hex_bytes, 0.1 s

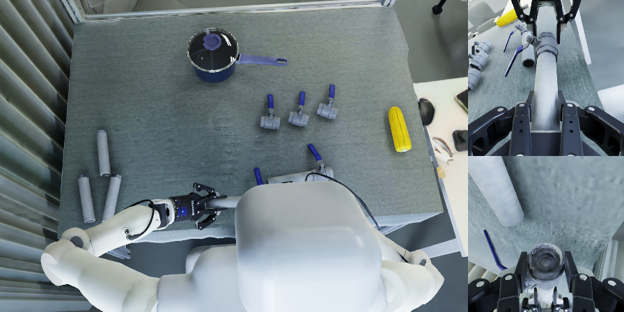R 94 1219 287, -55 77 33, 3 40 -91, 43. L -48 1220 285, 85 47 24, 3 42 -91, 33. Camera 1277, -1 94 33, 100 1 0

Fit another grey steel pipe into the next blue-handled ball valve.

81C81C82B800800800FFF7D481F81D8227F7830FFF
